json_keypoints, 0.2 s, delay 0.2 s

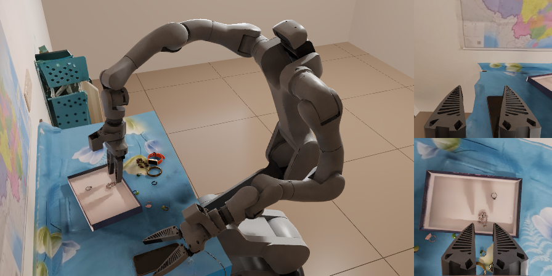R 465 -140 48, 12 2 -99, 29 -96 2, 54. L 423 336 95, 93 0 -38, 0 -100 0, 119. Base. Camera 525 1131 1060, -27 -78 -56, -95 33 0
{"right": {"points": [451.0, -142.7, 167.1, 454.3, -104.6, 47.4, 476.2, -175.8, 48.6]}, "left": {"points": [312.3, 335.4, 140.7, 423.8, 266.6, 95.4, 423.1, 405.4, 95.5]}, "base": [0.0, 0.0, 0.000]}

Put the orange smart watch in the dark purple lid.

{"right": {"points": [434.8, -151.8, 176.6, 427.3, -93.3, 56.1, 467.7, -206.1, 58.4]}, "left": {"points": [312.4, 335.2, 141.0, 423.9, 266.6, 95.4, 423.0, 405.4, 95.6]}, "base": [-0.1, 0.0, 0.000]}
